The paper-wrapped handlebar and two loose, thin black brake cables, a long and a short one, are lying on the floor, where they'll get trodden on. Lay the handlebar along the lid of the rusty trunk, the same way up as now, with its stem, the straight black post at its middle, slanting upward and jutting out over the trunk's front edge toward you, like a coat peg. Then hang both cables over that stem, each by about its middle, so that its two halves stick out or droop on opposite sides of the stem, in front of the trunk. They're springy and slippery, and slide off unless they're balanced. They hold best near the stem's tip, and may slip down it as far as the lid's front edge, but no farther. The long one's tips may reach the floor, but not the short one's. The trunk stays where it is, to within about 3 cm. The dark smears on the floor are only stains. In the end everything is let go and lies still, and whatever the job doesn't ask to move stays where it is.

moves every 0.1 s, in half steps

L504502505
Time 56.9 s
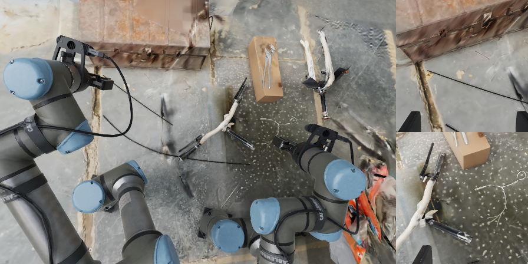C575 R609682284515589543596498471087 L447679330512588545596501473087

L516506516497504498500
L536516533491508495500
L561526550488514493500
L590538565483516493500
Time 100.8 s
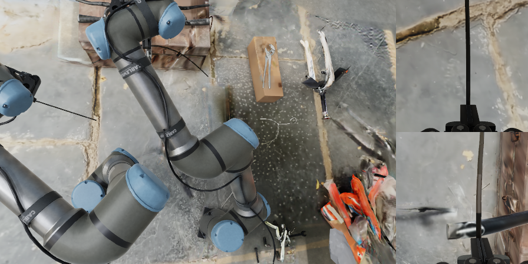C575 R485694370500600500491500600003 L390707317500600500473500404002

R500524500
R500518500
R500520500
R503518499
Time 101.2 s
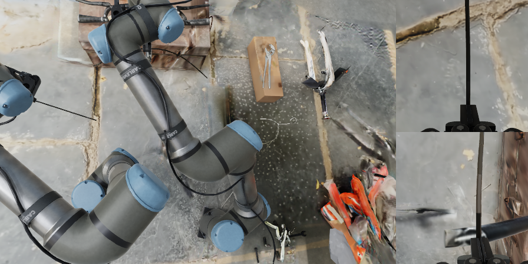C575 R485698370500600500491500600003 L390707317500600500473500404002

R503516499
R503512499500498500497
R500508500
R500506500
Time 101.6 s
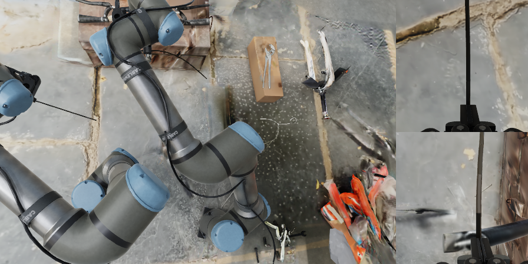C575 R485701370500600499490501599003 L390707317500600500473500404002

R500508500
R503506499
R503504499
R503504499
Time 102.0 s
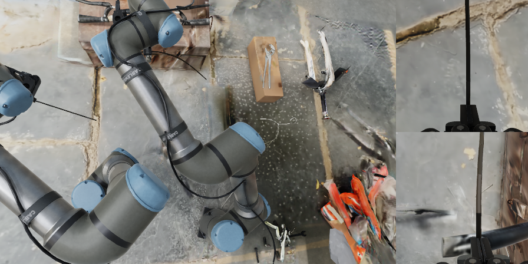C575 R485704370500600499490501599003 L390707317500600500473500404002

R500500500502500501514
R500498500502500501509
R500496500502500501509
R503496499
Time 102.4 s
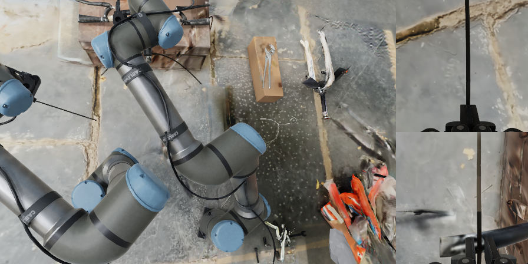C575 R485704370500600500490500599013 L390707317500600500473500404002

R501494498
R501494498
R500496500
hold
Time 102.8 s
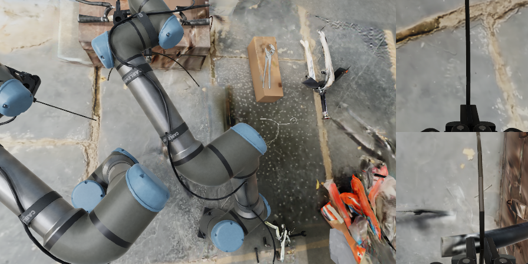C575 R485704370500600500490500599012 L390707317500600500473500404002

hold
hold
hold
hold
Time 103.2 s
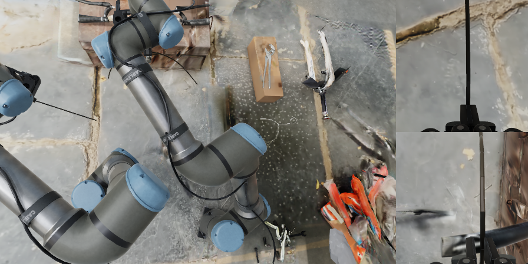C575 R485703370500600500490500599012 L390707317500600500473500404002

R501492498
R501484498
R499478497
R499480497
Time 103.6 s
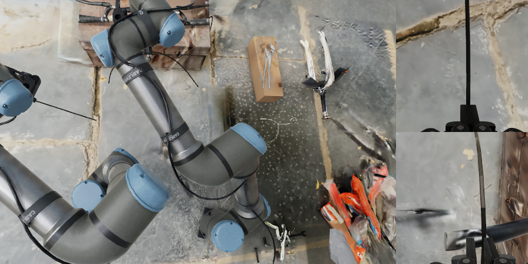C575 R485700369500600500490500599012 L390707317500600500473500404002

R499486497498500499524
R499486497498500499524
R498484499500500500540
R498484496500500500535
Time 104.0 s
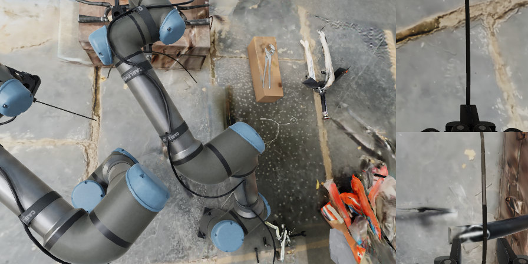C575 R485697369500600500490500599042 L390707317500600500473500404002

R498492499500500500523
R498496499500500500511
R499506502
R499506502
